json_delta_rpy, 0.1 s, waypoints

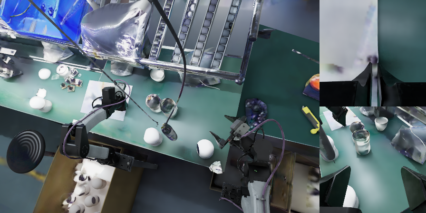R 256 -171 376, 49 87 -5, 87 -49 0, 87. L 319 381 140, 55 3 -84, 5 -100 -1, 8. Camera 54 -184 1259, 24 29 -92, 26 -94 -23

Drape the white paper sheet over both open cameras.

{"right": {"position": {"x": -0.6, "y": 0.3, "z": -0.3}, "rotation": {"roll": 0.1, "pitch": -0.1, "yaw": -0.4}}, "left": {"position": {"x": 1.3, "y": 2.1, "z": 3.6}, "rotation": {"roll": -0.1, "pitch": -0.5, "yaw": 0.0}, "grip": 0.00}}
